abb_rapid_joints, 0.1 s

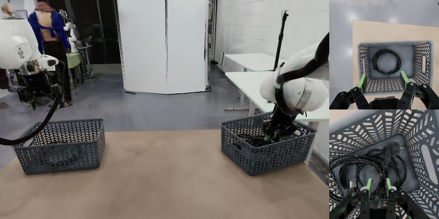R joints -8 17 -2 -112 16 140 -17, 656 -511 74, 25 12 -96, -4 -99 -13, 33. L joints 4 11 -7 -94 6 120 -12, 687 395 224, 23 4 -97, 14 -99 0, 80. Camera -131 -74 535, 93 0 -37, -1 -100 -3
T_ROB_R: MoveAbsJ [-8.3,17.2,-2.1,-111.6,16.2,139.7,-17.2], vmax, fine, tool0;
T_ROB_R: g_MoveTo 32.7;
T_ROB_L: MoveAbsJ [4.3,11.4,-7.0,-94.4,6.2,120.2,-12.3], vmax, fine, tool0;
T_ROB_L: g_MoveTo 80.4;

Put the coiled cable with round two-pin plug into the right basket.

T_ROB_R: MoveAbsJ [-8.3,16.6,-2.2,-110.8,15.7,138.5,-16.7], vmax, fine, tool0;
T_ROB_R: g_MoveTo 53.9;
T_ROB_L: g_MoveTo 80.6;
